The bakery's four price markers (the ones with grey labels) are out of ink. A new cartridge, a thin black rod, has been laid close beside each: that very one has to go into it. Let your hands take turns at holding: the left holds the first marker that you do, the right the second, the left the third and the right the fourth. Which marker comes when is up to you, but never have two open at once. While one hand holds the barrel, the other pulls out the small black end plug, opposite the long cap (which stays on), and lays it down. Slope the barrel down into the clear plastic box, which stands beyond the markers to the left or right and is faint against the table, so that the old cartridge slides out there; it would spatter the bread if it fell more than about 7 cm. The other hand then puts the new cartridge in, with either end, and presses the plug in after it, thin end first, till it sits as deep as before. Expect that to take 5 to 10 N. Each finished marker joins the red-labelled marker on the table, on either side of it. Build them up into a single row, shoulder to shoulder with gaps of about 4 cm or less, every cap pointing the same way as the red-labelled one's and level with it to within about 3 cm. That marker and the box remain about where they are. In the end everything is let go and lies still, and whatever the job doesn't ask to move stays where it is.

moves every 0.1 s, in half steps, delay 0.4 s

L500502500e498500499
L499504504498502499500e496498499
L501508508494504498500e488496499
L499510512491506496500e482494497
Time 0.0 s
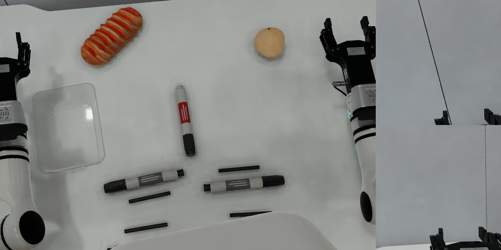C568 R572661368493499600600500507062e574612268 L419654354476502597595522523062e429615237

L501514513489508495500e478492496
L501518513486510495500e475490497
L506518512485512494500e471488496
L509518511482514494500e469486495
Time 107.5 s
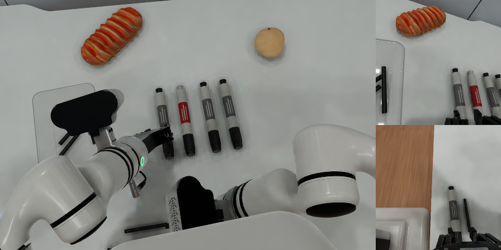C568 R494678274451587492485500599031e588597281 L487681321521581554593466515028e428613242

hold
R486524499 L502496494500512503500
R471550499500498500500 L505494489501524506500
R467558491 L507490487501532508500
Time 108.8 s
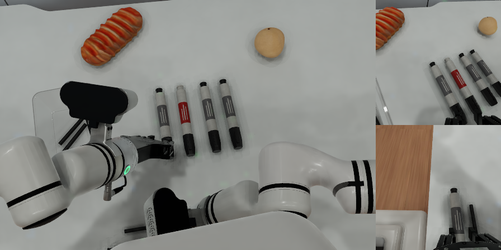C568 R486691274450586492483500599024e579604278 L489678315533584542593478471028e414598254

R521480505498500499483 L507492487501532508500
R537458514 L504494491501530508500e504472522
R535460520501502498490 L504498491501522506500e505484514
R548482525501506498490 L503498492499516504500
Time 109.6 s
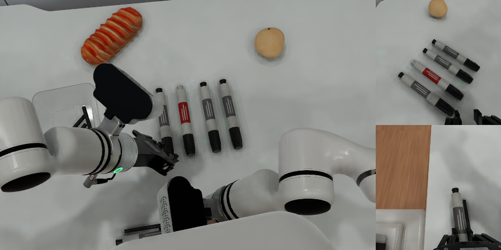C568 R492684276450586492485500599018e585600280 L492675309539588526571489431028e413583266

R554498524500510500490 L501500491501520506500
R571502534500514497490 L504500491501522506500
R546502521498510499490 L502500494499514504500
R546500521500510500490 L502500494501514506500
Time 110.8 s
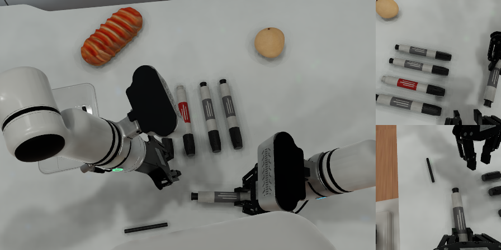C568 R523683292450586503505500600018e610587273 L494674302537592511538496407028e419574275

L524512488500530510500
L526516494500526507500e542518513
L522516496501520506500e536520509
L516510499500510503500
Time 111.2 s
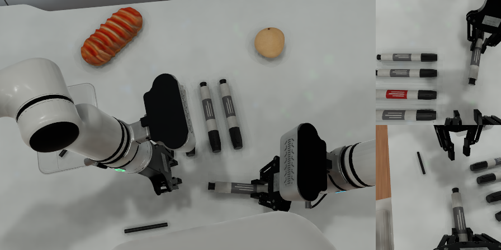C568 R530683295450586505510500600018e613584271 L496675299533594505518499402028e423573277

L513508499500510503500
L512508501500508503500
L514508501500508503500
L512508501500508503500
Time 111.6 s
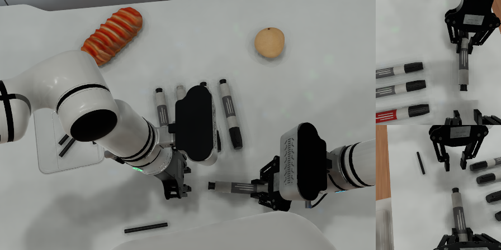C568 R530683295450586505510500600018e613584271 L500678297529596500501499400028e431576280

L513508499500508503500
L511508498500508503500
L508504499
hold
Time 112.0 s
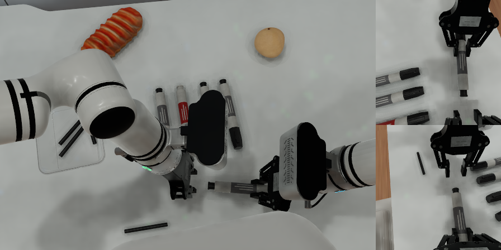C568 R530683295450586505510500600018e613584271 L503680297527596498494500400028e435577281

hold
hold
hold
L513508499500500497500
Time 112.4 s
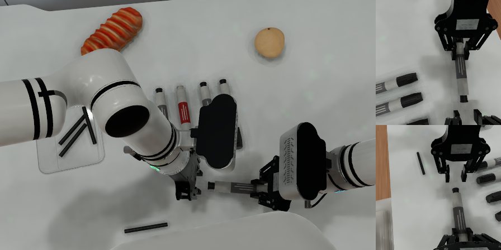C568 R530683295450586505510500600018e613584271 L505681297526597497490500400028e438578281

L525514496
L526514494
L521510498
L510504503501500498473
L503500502501500498473
L499500502500500500486
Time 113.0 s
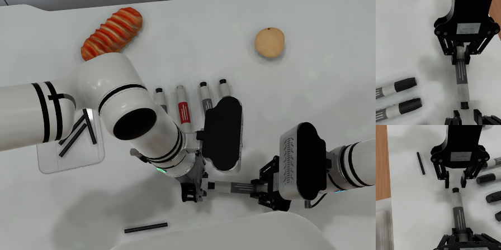C568 R530683295450586505510500600018e613584271 L508683296527596497490499400028e440579281

L499500502500500500489
L499500502500500500489
L499500502500500500489
L483502503
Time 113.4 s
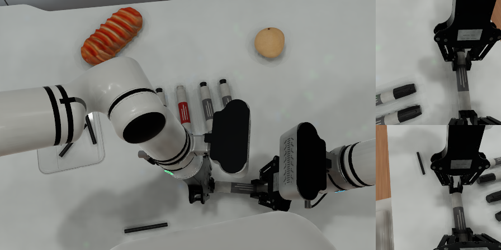C568 R530683295450586505510500600018e613584271 L510683296527596497490500401013e442580281

L468502504
L454512506
L448522507500498503490
R498494503492510504490 L455530504
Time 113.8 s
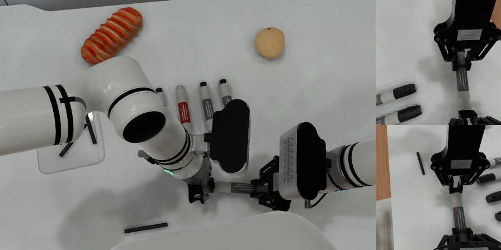C568 R530683295450586505510500600018e613584271 L510683296528596497490500401013e441580281

R493486507484520508490 L458536507500500503490
R489480512480526510490 L473532503
R489480509477528511490 L493524500
R489480509477530511490 L502512497500500500514
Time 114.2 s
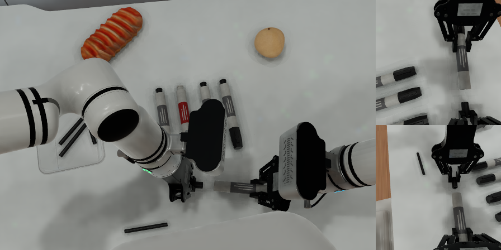C568 R529682295449586505511501599018e613584271 L501686297527596497490500400013e436581279

R490482510477530511490 L501504498500500500509e497512493
R489482509477530511490 L503500500500500500506e497512493
R486482509476530512490 L503500500
R474484506479528512490 L487474498
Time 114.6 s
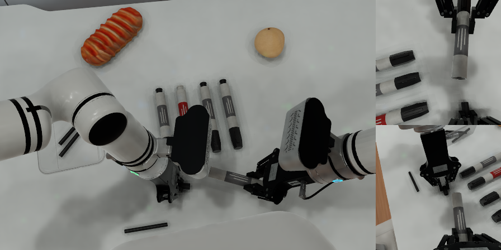C568 R527678297443582502529517594018e614584271 L496692298526597497490500400013e435584278

R465488504480526510490 L469450495500498497500
R468490499487516508490 L472456497
R460492501487514508490 L462476488501494498494
R447494501487516508490 L446484479500490497494
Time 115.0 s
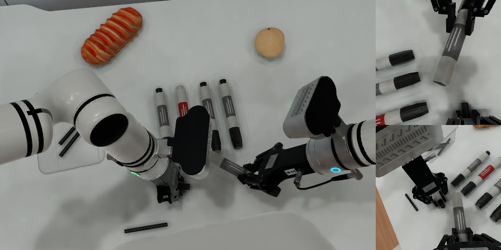C568 R524674300437578503546535582018e614585269 L496691298525597497490500400021e433585277

R438494500487518508490 L430490477498490499500
R460496501494510505490 L461494486500494500500
R453496501495508506490 L462494485501494498500
R437500499490514507490 L450490481501492496500
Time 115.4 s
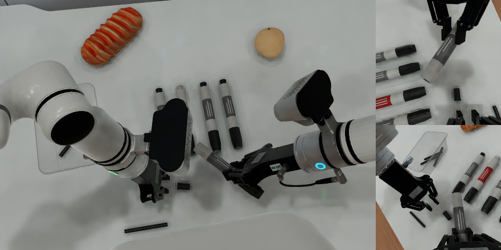C568 R516672300433574503555547569018e612587271 L488684296527596499494500400018e424579275

R421496497489514509490 L431492480501488498500
R445496497494508505490 L459492485501492498500
R445498497494508505490 L459492485500494497500
R435500498490514507490 L447490484500492497500
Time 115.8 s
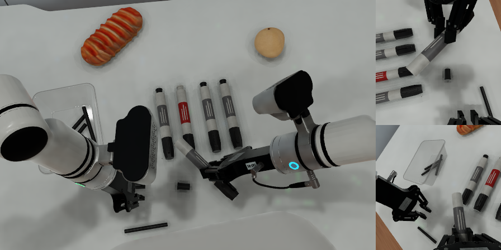C568 R507672300431572505561554558018e607590273 L478682293528596500500500400016e414577270

R420496494489514509490 L432492481498488499500
R445498495494508505490 L461492486501492498500
R444496496494508505490 L467494488501492498500
R434500499488514506490 L465492487501494496500
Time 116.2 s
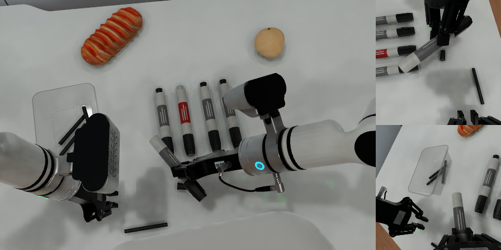C568 R495672301428569507564561547018e600594276 L467681289529596502506500400016e404573262

R420498494489514509490 L453492486500492497500
R443500491493508507490 L470494493500494500500
R444498492491508506490 L490498497
R441498500489514505490
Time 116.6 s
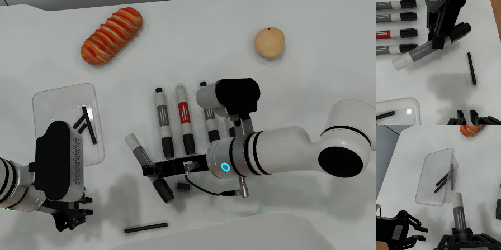C568 R485672301427567509565566538018e593599277 L459679286530595503511500401016e398570256

R439496493491510506490
R448500490491508506490
R466500495495506504490
R472498497487504498490
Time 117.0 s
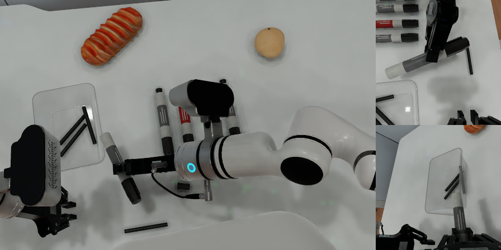C568 R471671301424565512565572525018e583606274 L452678284531595504514499401016e395568251

R476496502477504494490
R476494502479502495490
R485498497488500496490e481476530
R492498501481500492490e475462541
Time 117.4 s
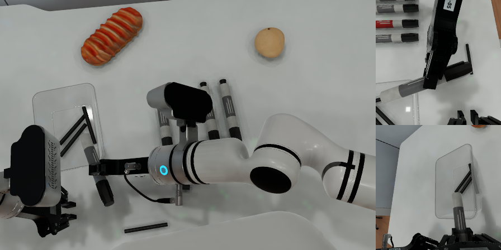C568 R462672300424564512565575516018e575609273 L452678284531595504514500401016e395568251

R496494512472500487490
R495490514474500488490
R496496502479500492490
R496498499480498493490
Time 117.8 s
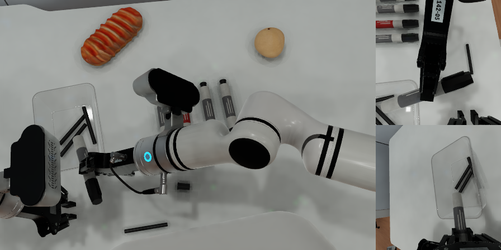C568 R459671300427568504568573504018e569605279 L452678284531595504514500401016e395568251

R496498502481498492490
R496498499483500493490
R495498496486500495490
R496500499487500493490
